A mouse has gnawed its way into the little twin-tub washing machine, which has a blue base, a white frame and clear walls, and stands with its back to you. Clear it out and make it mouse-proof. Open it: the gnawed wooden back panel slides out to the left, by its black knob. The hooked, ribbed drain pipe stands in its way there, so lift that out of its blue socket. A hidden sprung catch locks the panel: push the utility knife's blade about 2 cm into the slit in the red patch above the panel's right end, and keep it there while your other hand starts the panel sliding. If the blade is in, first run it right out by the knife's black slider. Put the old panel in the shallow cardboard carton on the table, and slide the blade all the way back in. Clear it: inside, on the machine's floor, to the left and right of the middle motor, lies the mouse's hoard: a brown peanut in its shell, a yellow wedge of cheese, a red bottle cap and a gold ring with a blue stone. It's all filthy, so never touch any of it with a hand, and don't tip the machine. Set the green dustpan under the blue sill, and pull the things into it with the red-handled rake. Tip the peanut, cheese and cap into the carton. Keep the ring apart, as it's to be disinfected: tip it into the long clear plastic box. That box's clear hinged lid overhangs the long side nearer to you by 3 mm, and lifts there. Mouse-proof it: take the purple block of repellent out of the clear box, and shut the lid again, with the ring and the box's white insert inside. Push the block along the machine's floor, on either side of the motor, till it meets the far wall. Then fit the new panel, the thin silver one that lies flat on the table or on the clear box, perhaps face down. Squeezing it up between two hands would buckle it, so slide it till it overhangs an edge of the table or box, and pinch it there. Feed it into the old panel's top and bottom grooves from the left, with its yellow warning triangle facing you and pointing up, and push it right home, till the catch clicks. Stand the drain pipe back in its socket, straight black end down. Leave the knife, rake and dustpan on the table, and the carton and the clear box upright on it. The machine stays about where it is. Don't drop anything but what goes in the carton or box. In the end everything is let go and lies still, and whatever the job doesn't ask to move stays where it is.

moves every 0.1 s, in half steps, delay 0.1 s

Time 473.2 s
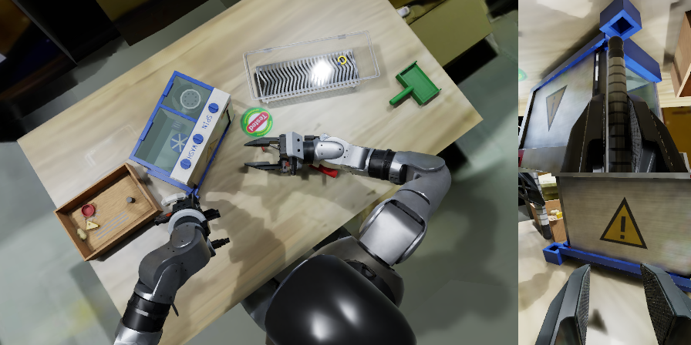C580 R488688293400503500500500600035e573667278 L460684271481582554406500467013e451639206

L495494506
L496494504
L496492504
L496492504
L495494506
L495494506
L495494506
L496494504
L496494504
L496494504
L495494506
L495494506
L496494504
L497494503
L497494503
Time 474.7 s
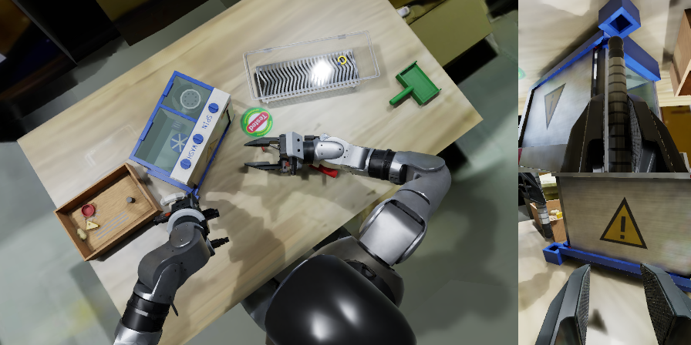C580 R488688293400503500500500600035e573667278 L460683271481582554406500467013e451639206

L497496503
L496496504
L496496504
L497496503
L497496503
L494500503
L493502502
L492506500
L493504502
L492506500501498499490
L492508500
L492510500
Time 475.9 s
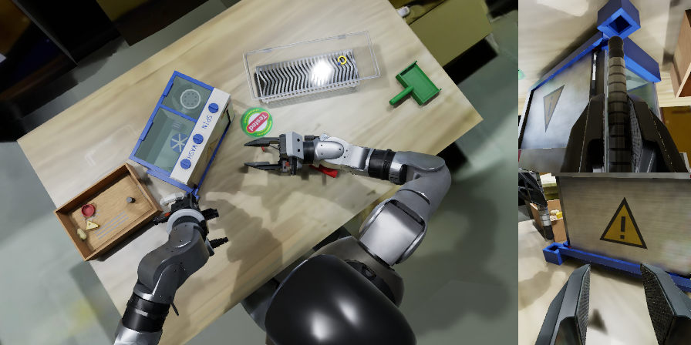C580 R488688293400503500500500600035e573667278 L459685271482582555406501467013e451639206

L492506500
L494508500
L494510500
L494510500
L496506502
